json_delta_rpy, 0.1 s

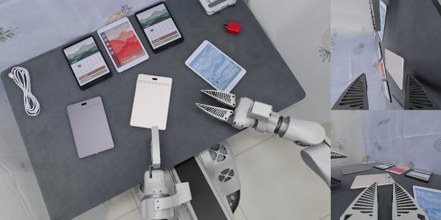R 281 -134 65, 71 68 -14, 69 -72 0, 39. L 229 66 77, 89 -32 -31, -25 20 -95, 106. Base. Camera 168 54 774, 18 -8 -98, -41 -91 0

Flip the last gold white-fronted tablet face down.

{"right": {"grip": 0.33}, "left": {"position": {"x": -3.5, "y": 1.1, "z": 7.9}, "grip": 0.90}}
